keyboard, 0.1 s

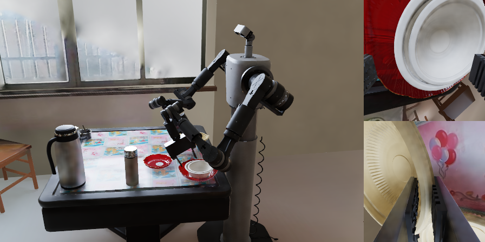R 27 801 1901, 54 84 -4, -84 54 7, 11. L 31 769 1510, 41 91 10, 87 -42 26, 80. Camera 878, 0 34 94, 100 0 0

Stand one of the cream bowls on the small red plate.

R> a6 r1 s7 e2 x4
